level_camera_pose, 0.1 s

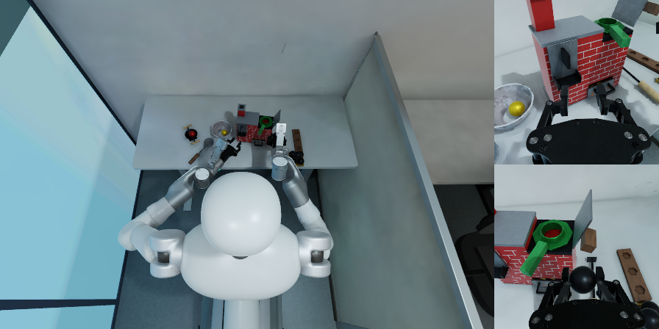R 150 1044 692, 4 42 91, 100 -1 -4, 33. L -44 1078 675, 55 14 83, 83 0 -55, 33. Camera 1228, 1 89 46, 100 -1 0
R537761423504542591600499496033 L489769419555514583583500445033

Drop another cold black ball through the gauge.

R527754430510543590599500489022 L489769419554514583583500445034
